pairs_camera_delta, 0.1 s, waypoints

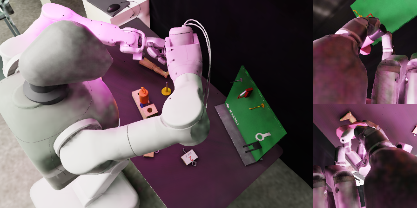R 93 -207 1092, 5 50 86, -42 79 -44, 28, tips -47 -78 199, -46 -115 198, -26 -78 97, -6 -81 91, 13 -87 80. L 68 -183 1162, 51 86 -1, 76 -44 49, 12, tips -46 88 189, -47 109 191, -28 80 95, -8 83 91, 11 89 81. Camera 1156, 0 -51 -86

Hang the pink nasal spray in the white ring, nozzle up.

R: position x=+0 y=+3 z=+4 rotation rx=+0.2 ry=-0.6 rz=-0.5 grip=+2 thumb thumb_x=+0 thumb_y=+0 thumb_z=+0 | L: position x=+0 y=+0 z=+0 rotation rx=-0.1 ry=-0.1 rz=+0.1 grip=-12 thumb thumb_x=+0 thumb_y=+0 thumb_z=+0 index index_x=+0 index_y=+0 index_z=+0
